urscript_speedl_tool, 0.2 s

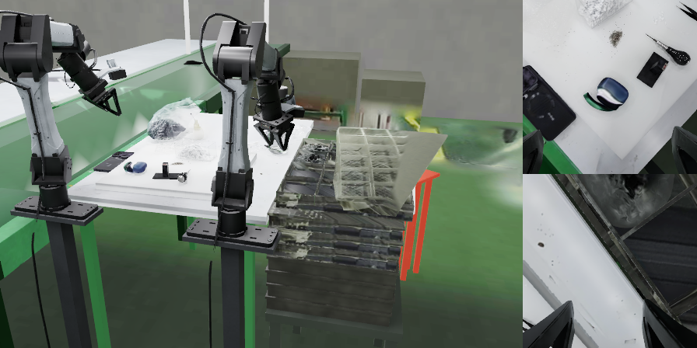R 48 432 1303, 17 96 20, 67 4 -74, 53. L -436 351 1371, 48 84 27, 58 -7 -81, 94. Camera 552, 0 37 93, 100 -1 0

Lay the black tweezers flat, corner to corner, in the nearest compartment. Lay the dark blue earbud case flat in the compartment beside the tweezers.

speedl(in_tool([-0.137, -0.129, -0.027, 0.36, 0.13, -1.37]), a=5) # right
rq_move(152) # right
speedl(in_tool([-0.034, -0.005, 0.123, -0.41, 0.07, 0.60]), a=5) # left
rq_move(13) # left
